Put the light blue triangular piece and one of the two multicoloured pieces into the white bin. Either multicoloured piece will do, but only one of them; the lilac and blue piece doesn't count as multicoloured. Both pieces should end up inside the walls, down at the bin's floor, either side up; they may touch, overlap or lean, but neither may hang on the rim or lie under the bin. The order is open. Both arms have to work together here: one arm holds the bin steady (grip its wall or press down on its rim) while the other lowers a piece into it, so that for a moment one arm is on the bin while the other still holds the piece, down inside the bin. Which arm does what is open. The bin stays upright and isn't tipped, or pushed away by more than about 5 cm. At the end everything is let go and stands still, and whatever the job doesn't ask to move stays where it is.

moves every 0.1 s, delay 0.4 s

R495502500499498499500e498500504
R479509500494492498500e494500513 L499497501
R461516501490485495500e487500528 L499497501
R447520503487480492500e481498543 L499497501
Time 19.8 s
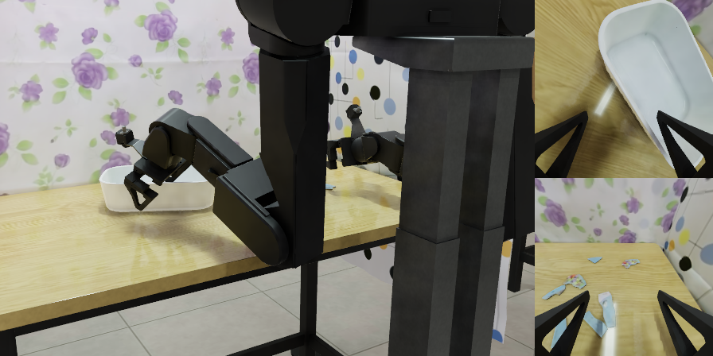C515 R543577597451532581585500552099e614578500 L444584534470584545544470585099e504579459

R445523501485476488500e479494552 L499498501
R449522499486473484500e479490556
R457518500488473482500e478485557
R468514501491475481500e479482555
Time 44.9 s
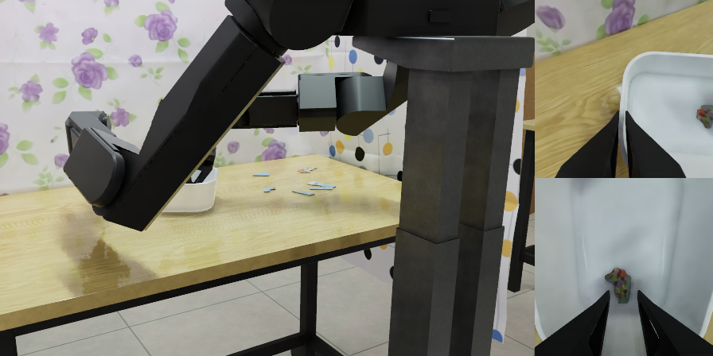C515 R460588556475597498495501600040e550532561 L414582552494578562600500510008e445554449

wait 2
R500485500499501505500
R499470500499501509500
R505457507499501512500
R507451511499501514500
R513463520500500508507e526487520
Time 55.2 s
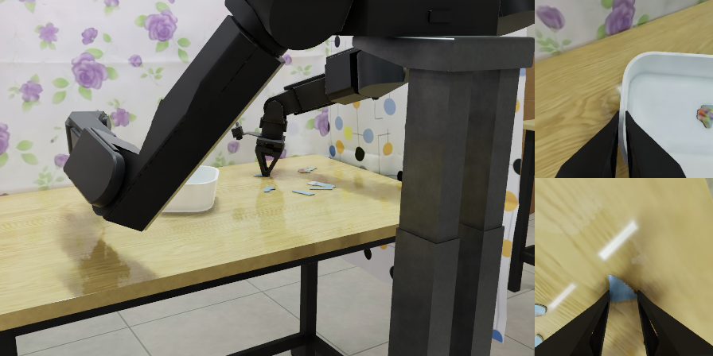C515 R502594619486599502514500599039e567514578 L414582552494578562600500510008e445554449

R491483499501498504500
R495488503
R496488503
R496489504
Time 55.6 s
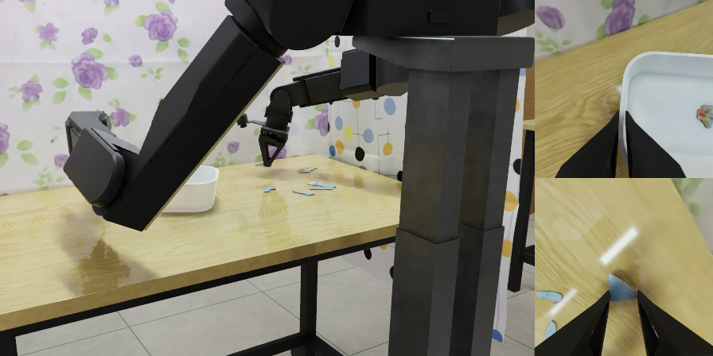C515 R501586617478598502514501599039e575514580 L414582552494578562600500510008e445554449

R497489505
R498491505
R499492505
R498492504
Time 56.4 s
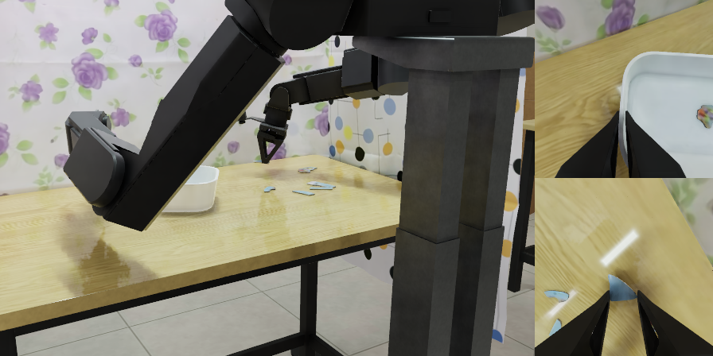C515 R501584618477597503514500599039e576513581 L414582552494578562600500510008e445554449

hold
R492494488500497502500
R484489477500494503500
R478486468500491504500
R479487467500491504500
R480488467500491504500
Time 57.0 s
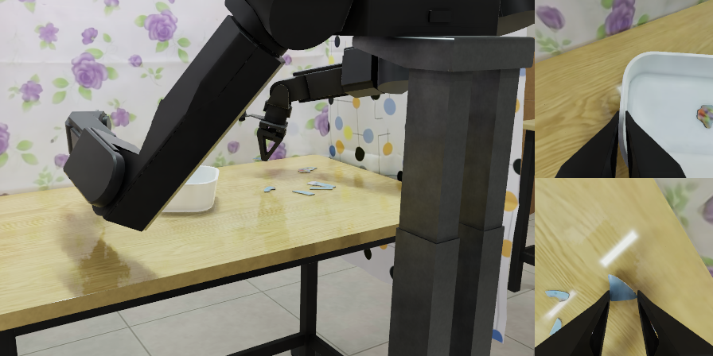C515 R500583617476597503513500599039e577513581 L414582552494578562600500510008e445554449

R489495479499495502500
R489496479499495502500
R485494474500494502500
R479489464499491503500
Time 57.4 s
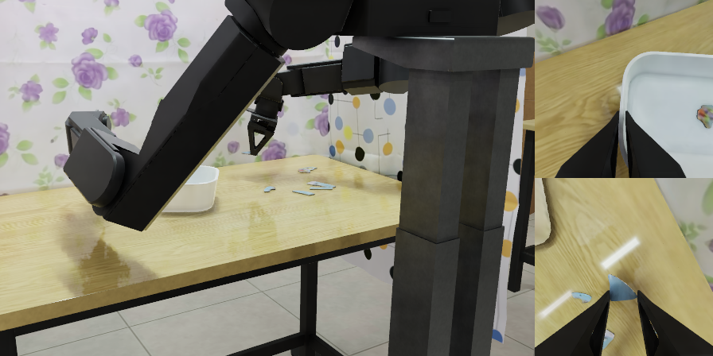C515 R491576606470595501502500600039e577513581 L414582552494578562600500510008e445554449

R486494475499494502500
R483496474499494503500e494509496
R480495468500492503500e491511495
R475495460499491504500
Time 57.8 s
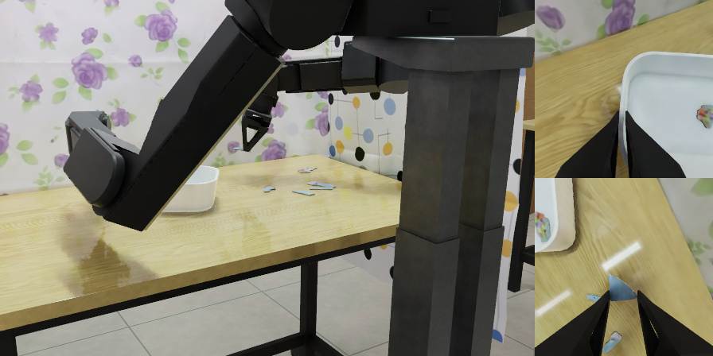C515 R487572599468595499495500600039e577513581 L414582552494578562600500510008e445554449

R483503466498493502500
R485506469499496499500
R483506468
R476504458499496498500
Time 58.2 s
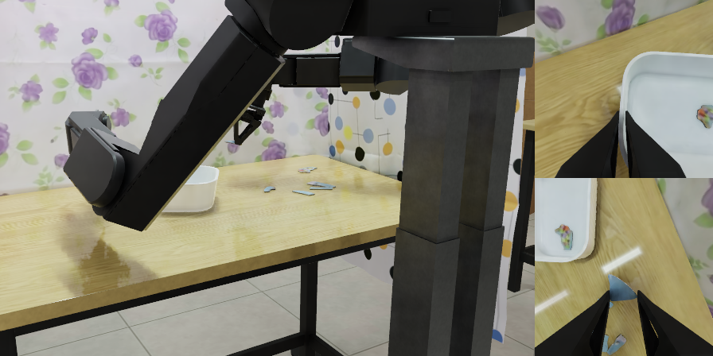C515 R481567591463593496488499599039e575513581 L414582552494578562600500510008e445554449

R482505463499495499500
R485507467499497498500
R486511467500498496500
R481513462500497497500
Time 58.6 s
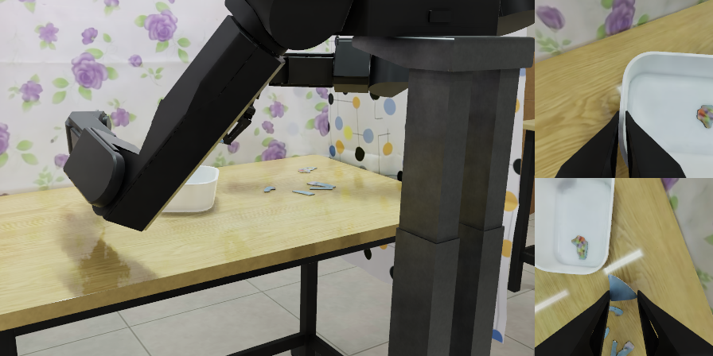C515 R474565582464593496487499599039e571514579 L414582552494578562600500510008e445554449

R484511464499496498500
R487517467499496497500e480503490
R487524470499498495500e477503488
R486524470500498494500
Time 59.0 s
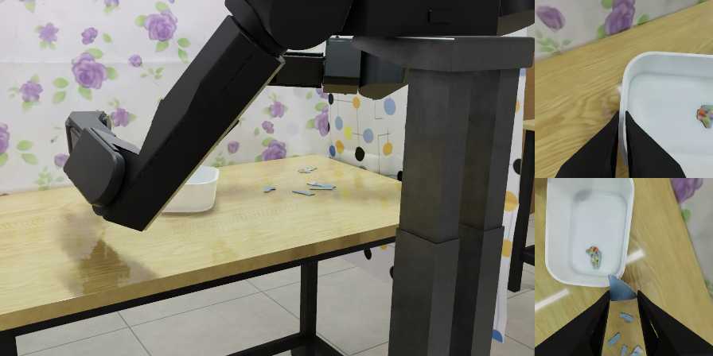C515 R468565573466594496486499599039e564515576 L414582552494578562600500510008e445554449

R484528473500498494500
R493537483501499492500
R501543494501501491500
R504532496500501493500
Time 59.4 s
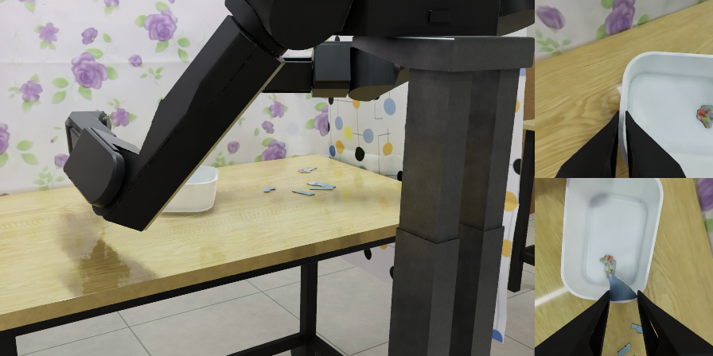C515 R462569562469595495482500598039e556516572 L414582552494578562600500510008e445554449

R502525495500501495500
R500523495500500496500e489501492
R502526494500500495500e488502492
R503522496501500495500
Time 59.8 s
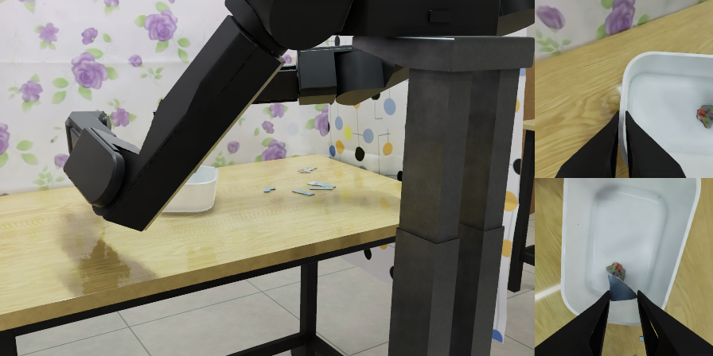C515 R460578558476597496482500598039e548517568 L414582552494578562600500510008e445554449

R500516497
R500515496500500497500
R501514495500499497500
R501515494
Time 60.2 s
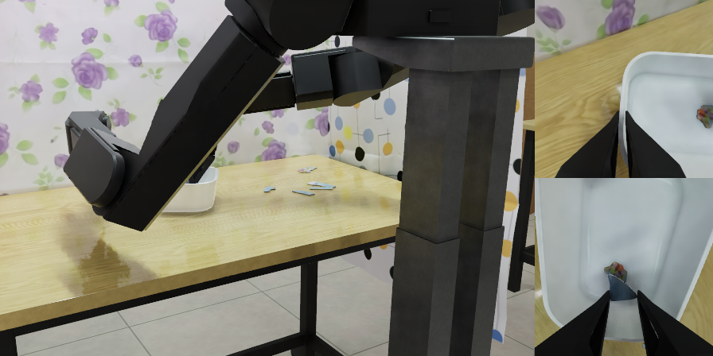C515 R460584558480598496482500598039e546518566 L414582552494578562600500510008e445554449

R502517494
R503518494
R503516493500500498514
R502512493500500498513
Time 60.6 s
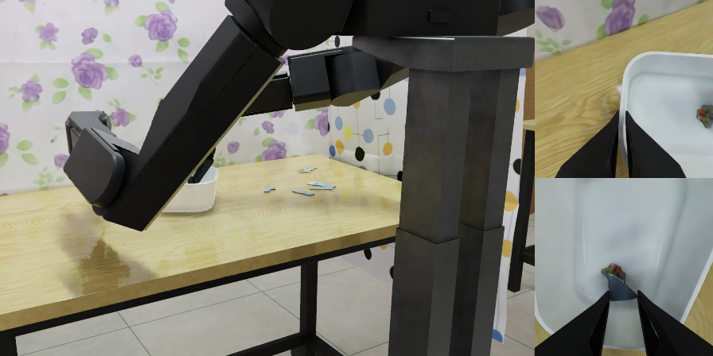C515 R460585558481598496482500598039e545518565 L414582552494578562600500510008e445554449

R501510493499499498508
R501510492
R501510494
R502508494
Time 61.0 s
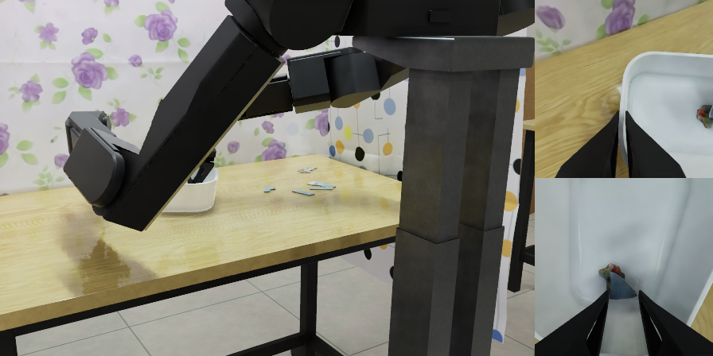C515 R460587559481598497482500598050e544518565 L414582552494578562600500510008e445554449

R502505497
R501502499
hold
hold
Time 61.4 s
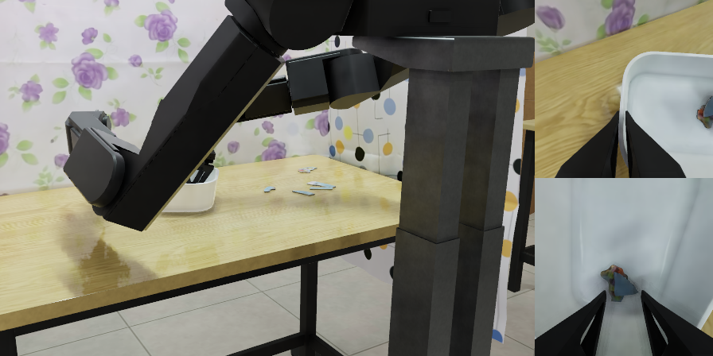C515 R460589557482598496481501598050e544519564 L414582552494578562600500510008e445554449

R500501500500500500510 L500500500500500500532
R500501500500500500510 L500500500500501500532
R500500500500500500505 L501499501500501500520
L500498501
L500497502
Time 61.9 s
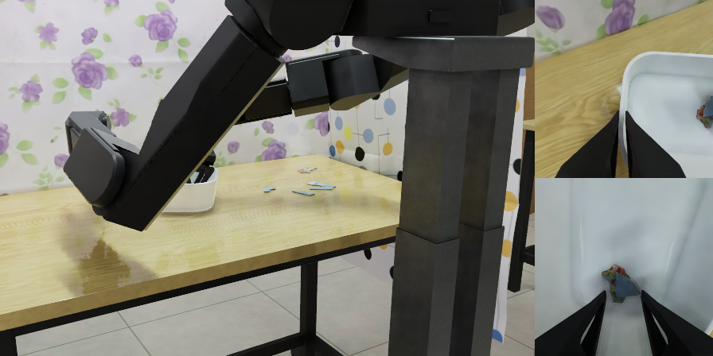C515 R460590557483598496481501598055e544519564 L414582552494578562599500510019e445554449

L500497502
L500497502
R499484499500500503500 L500489501503500501500
R499468499499500506500 L500480501506500501500
